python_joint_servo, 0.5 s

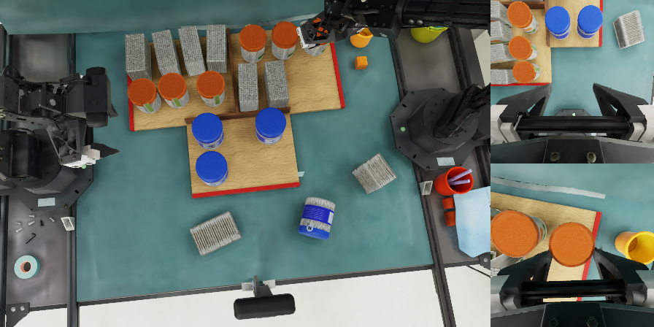R joints -38 -2 36 -16 44 50, 241 -217 87, 29 6 -95, 22 -98 0, 61. L joints 0 -43 38 0 72 0, 1 247 247, -1 -40 -92, -100 0 1, 66. Camera -236 12 930, 21 -1 -98, -10 -99 -1
right.servo_j([-0.657, -0.036, 0.627, -0.285, 0.766, 0.873])
right.gripper.move(0.061)
left.servo_j([0.008, -0.754, 0.659, -0.006, 1.251, 0.003])
left.gripper.move(0.066)

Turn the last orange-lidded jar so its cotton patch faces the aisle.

right.servo_j([-0.647, -0.025, 0.616, -0.307, 0.778, 0.923])
right.gripper.move(0.038)
left.gripper.move(0.067)
